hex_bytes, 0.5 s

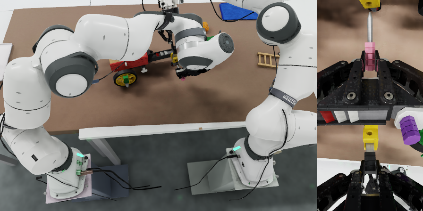R 77 767 681, 17 77 -62, 96 0 27, 21. L 112 836 569, -30 92 26, 93 23 28, 18. Camera 914, 0 90 44, 100 0 0

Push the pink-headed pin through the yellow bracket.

800800800800800800FFD8028037FA7FB7F9811FFF
